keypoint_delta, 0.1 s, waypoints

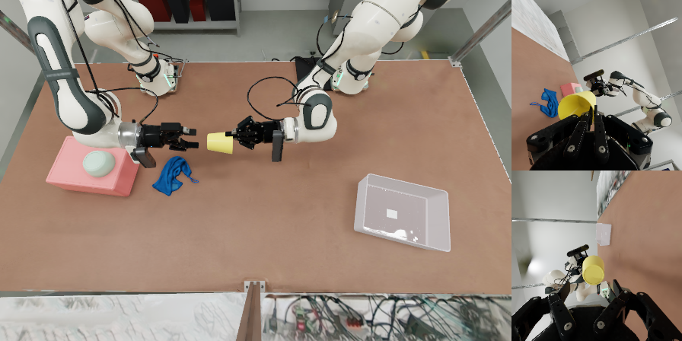R -207 633 342, 98 19 2, -19 98 0, 89. L -100 623 352, -100 -3 -8, -1 -93 38, 6. Camera 941, -1 94 34, 100 2 0

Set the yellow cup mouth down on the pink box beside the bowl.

R552514495498503500501495500 L500500500501505499500494503
